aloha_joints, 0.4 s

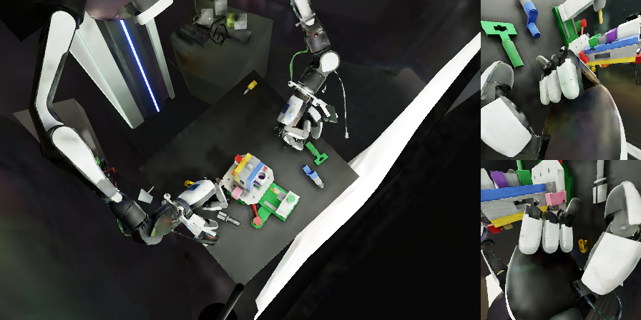R joints -36 -77 113 91 -80 121, 522 -187 43, 24 8 -97, 34 -94 1, 43, tips 36 108 71, 39 39 77, 22 74 5, 36 74 -9, 47 74 -25. L joints 39 -73 101 80 -62 65, 548 154 41, 37 -3 -93, -10 -99 0, 40, tips 43 -105 76, 42 -37 79, 28 -73 16, 41 -70 3, 56 -67 -11. Camera 691 -271 1244, -19 19 -96, 70 71 0
[0.678, -1.271, 1.770, 1.403, -1.090, 1.134, 0.43, 0.043, -0.105, 0.076, 0.042, -0.037, 0.079, 0.028, -0.073, 0.016, 0.041, -0.070, 0.003, 0.056, -0.067, -0.011, -0.625, -1.348, 1.979, 1.593, -1.391, 2.106, 0.46, 0.036, 0.108, 0.071, 0.039, 0.039, 0.077, 0.022, 0.074, 0.005, 0.036, 0.074, -0.009, 0.047, 0.074, -0.025]

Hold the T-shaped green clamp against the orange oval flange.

[0.702, -1.304, 1.818, 1.375, -1.098, 1.161, 0.35, 0.044, -0.103, 0.076, 0.042, -0.038, 0.079, 0.028, -0.073, 0.016, 0.041, -0.070, 0.003, 0.056, -0.067, -0.011, -0.625, -1.348, 1.979, 1.593, -1.391, 2.106, 0.42, 0.036, 0.108, 0.071, 0.039, 0.039, 0.077, 0.022, 0.074, 0.005, 0.036, 0.074, -0.009, 0.047, 0.074, -0.025]
